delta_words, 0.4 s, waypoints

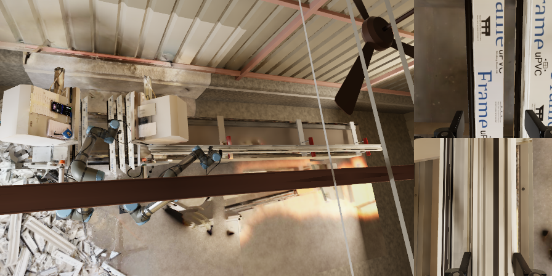R 969 2339 540, 14 92 36, 8 35 -93, 47. L 51 2461 654, 0 100 0, 99 0 13, 67. Camera 2652, 36 90 26, 93 -38 0

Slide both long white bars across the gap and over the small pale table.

R left 10 tipaway 0 close 39 L right 0 tipaway 0 close 1
